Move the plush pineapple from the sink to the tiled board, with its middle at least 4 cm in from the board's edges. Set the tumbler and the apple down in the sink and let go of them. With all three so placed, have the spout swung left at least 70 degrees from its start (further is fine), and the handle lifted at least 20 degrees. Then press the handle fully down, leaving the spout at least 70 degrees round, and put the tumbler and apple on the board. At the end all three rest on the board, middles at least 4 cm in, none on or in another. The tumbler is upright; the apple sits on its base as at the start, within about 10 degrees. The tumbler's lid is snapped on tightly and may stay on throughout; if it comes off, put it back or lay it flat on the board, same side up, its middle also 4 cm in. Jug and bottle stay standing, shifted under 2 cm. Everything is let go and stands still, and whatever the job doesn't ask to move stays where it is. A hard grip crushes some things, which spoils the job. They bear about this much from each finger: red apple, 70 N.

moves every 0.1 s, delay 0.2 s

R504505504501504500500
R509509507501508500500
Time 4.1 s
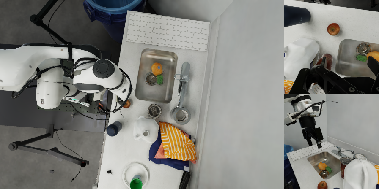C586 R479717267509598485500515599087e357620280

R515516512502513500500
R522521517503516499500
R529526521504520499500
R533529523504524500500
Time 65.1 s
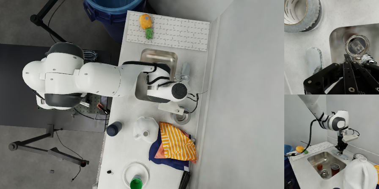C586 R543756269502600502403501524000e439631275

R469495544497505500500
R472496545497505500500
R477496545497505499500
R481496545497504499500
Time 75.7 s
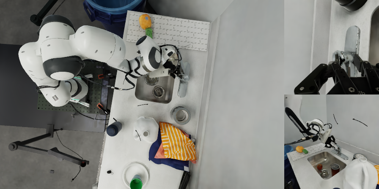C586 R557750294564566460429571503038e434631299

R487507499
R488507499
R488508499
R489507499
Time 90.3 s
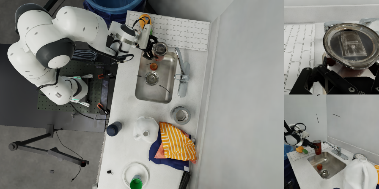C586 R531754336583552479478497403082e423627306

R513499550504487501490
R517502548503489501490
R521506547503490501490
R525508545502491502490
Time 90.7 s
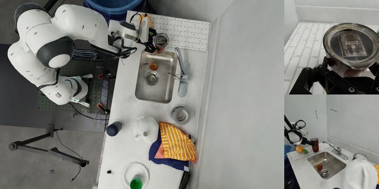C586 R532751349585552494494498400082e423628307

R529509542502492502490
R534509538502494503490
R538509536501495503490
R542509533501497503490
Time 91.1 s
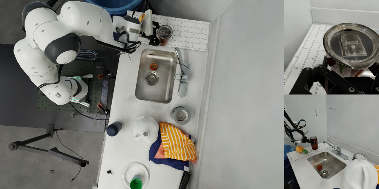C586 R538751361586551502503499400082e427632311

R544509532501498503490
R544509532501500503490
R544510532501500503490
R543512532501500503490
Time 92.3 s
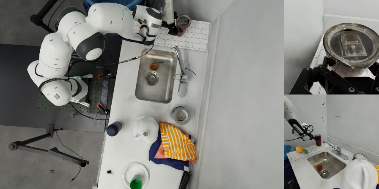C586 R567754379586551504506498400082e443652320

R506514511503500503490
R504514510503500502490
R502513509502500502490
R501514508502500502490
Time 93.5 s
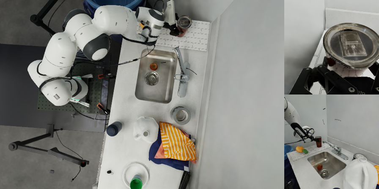C586 R569761381585552504506497400082e447659322

R500504504
R500503502
hold
hold
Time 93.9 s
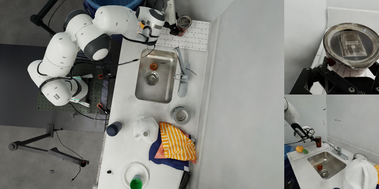C586 R569762383585553505506499400082e447660322

hold
hold
R499500499500500500514
R499500499500500500505
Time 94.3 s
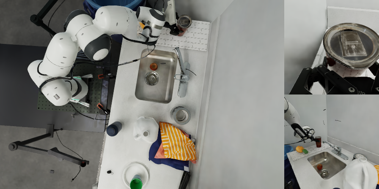C586 R570763383584553505506500400082e447660322

R499500499500500500505
hold
R499501499
R498501498
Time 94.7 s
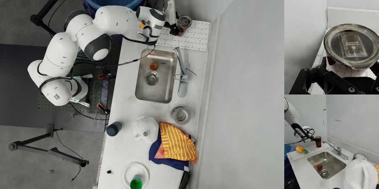C586 R570762383585553505506500400087e447660322

R498501498
R498501499
R498501499
R498501499
R495500498
R491499497
R486496497
R481491497
R476481497
R473473496
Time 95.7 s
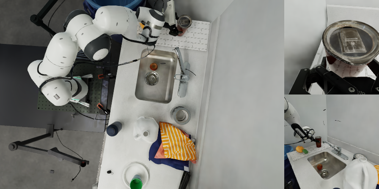C586 R568764383584554505506501400087e447659322

R473466494499501499500
R473462492
R474465486500505501500
R474470481501508503500
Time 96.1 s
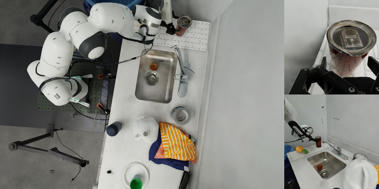C586 R563759383583555507507502400087e443654321

R474480474503512507500
R474488470503513509500
R473497465504516512500
R473504461505518514500
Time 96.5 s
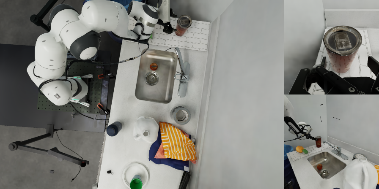C586 R557752380581558503499507400087e439646318

R472508458505519515500
R471510458506519516500
R471510459506518516500
R470510460506518517500
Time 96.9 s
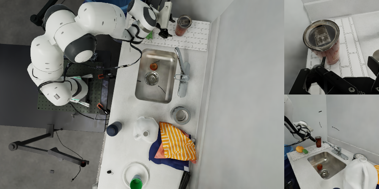C586 R551754371572569494478515404087e437641314

R470509461507518517500
R470509461507518517500
R469509462507518517500
R469510462507517517500
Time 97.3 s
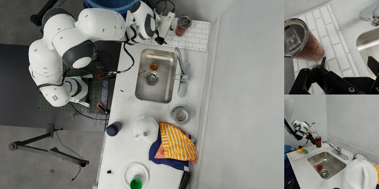C586 R546759360558581489456519412087e438638309

R468510463507517518500
R468510463507517518500
R468509464508516518500
R467509465508516518500
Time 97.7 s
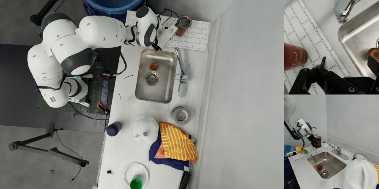C586 R540764349541590487435519426087e438636302

R467509466508516518500
R467509466508516518500
R468511469508514517500
R469512472508513516500
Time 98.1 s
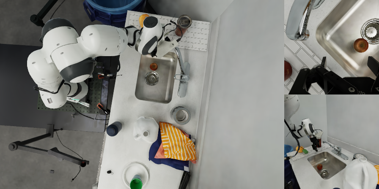C586 R534768339525596490420514441087e440635297

R472517477508511514500
R475521482507509512500
R479529489505505510500
R484534496504502508500
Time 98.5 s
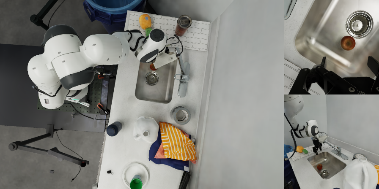C586 R528773328508600496408506460087e441634290

R489529502503499506500
R493528506503498504500
R497525508503497502500
R500522508502497501500
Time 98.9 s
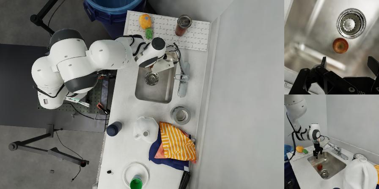C586 R523781324501600498406500466087e445637288

R501519507502497501500
R503516505501497501500
R504514505501497500500
R504513504500497500500
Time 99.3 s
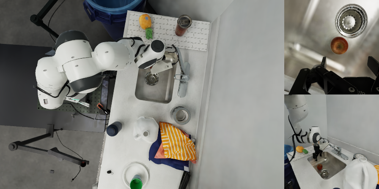C586 R522787325500600500406500466087e448640288

R504513504500497500500
R503513504500496500500
R504513505500496500500
R503510505499496500500
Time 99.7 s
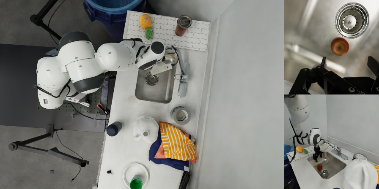C586 R522790325500600500406500467087e449642288

R504508505499496500500
R504505505499496500500
R504503504499496500500
R503503504499496500500
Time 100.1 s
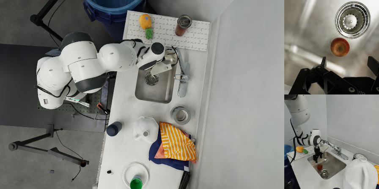C586 R522792325500600501406500467087e451643289

R503503504499496500500
R502503503499496500500
R501503501
hold
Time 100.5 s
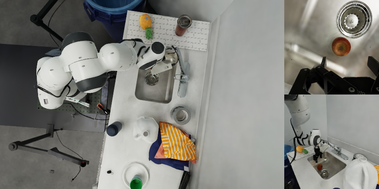C586 R522793326500600501406500466087e451644289

hold
hold
hold
hold
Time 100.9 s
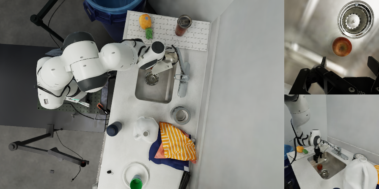C586 R523794326500600500407500463087e452645290

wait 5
R500505501
R500513501
R500523501
R501533502
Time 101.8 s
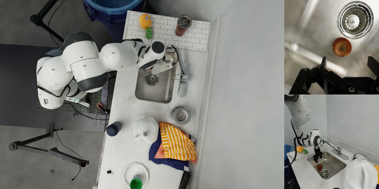C586 R523794326500600500407500463087e452645290

R502541503
R504545505
R505545505501502498500
R506542505501503498500
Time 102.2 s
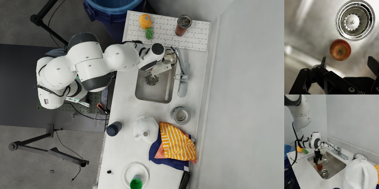C586 R521801325498600499408498462087e455649291

R507535505501503498500
R507529505501503497500
R507523505501503497500
R506519505501503497500
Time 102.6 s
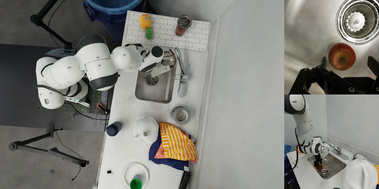C586 R521812325497600499408497461087e459657292

R505513505501503498500
R505509504501503498500
R505505504501503498460
R504504503501503498460
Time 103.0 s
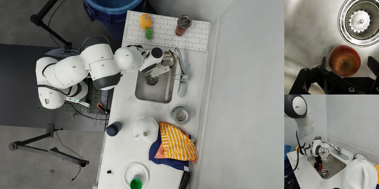C586 R522817325498600499408498461087e461661293

R503503503501503498460
R502503503501503498460
R501504502501502498460
R501504502501501498460
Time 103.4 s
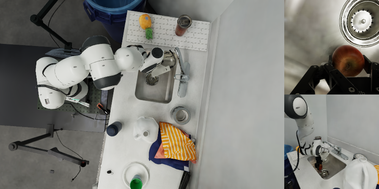C586 R522817326498600499407498462063e461662293

R500504502501501499460
R500504502501500499460
R500504502
R499504502
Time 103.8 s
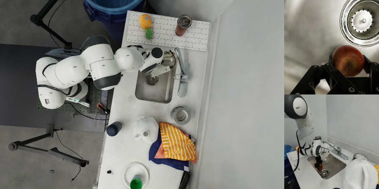C586 R523817326499600499407499463062e461662293

R499504502
R499504502
R499496502
R499489502
R499478502
R499467501
R497453500
R495442499
R491435496
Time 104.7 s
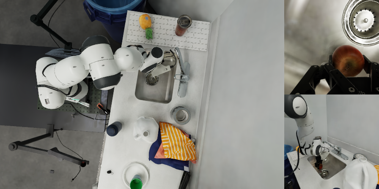C586 R524815327501600500407501463062e461660293

R487432494499501503490
R485432493499501503490
R483433493499500504490
R482435493499500504490
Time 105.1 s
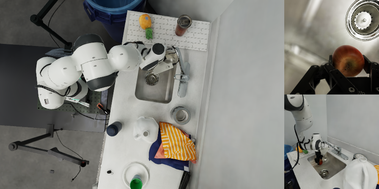C586 R527802328503600501407503463062e456652291

R482436494500500504490
R482437494500500504490
R482437494500499504490
R482452493500498504490
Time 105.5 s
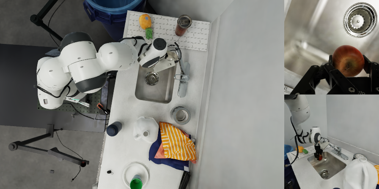C586 R527786328503600500407503465062e450642288

R481467494501498503490
R481480494501498504490
R481488495501498504490
R484490495501498504490
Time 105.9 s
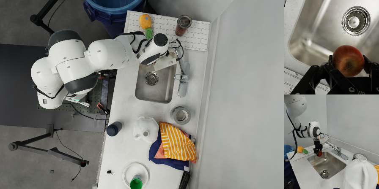C586 R527775328503600499406503465062e444636287

R485489496501498504490
R488488496501498503490
R492490497
R495493498
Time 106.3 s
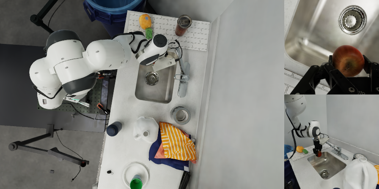C586 R524774327501600500406501465062e442635286

R498498500
hold
R501503501
R502503501
